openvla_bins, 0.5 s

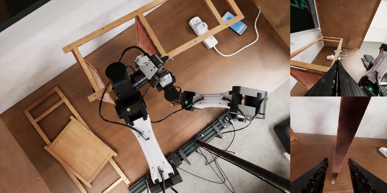R 66 -128 856, -46 -82 34, 86 -51 -6, 46. L 68 -126 563, 78 -60 19, 62 77 -12, 3. Camera 950, 1 -11 -99

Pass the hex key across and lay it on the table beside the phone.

136 149 121 122 125 106 124 143 165 140 131 133 124 0
